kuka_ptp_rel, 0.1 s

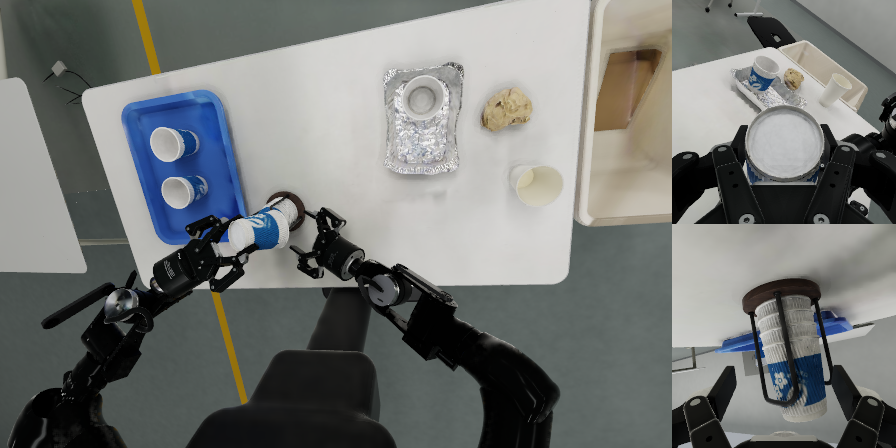R joints 35 -5 -4 66 62 8 -1, 276 86 94, 28 83 -49, -90 41 18, 86. L joints -11 46 -44 -105 -71 15 21, 321 130 251, 44 -83 -36, -71 -56 43, 62. Camera 502 -159 753, -30 22 -93, -6 -97 -22

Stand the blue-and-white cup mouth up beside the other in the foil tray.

R: PTP_REL {A1 -2.78, A2 -0.01, A3 3.12, A4 -0.54, A5 5.74, A6 1.02, A7 -5.07}
R: GRIP(87.2)
L: PTP_REL {A1 1.76, A2 -3.72, A3 -0.60, A4 1.15, A5 -4.50, A6 -1.09, A7 -0.47}
L: GRIP(59.5)
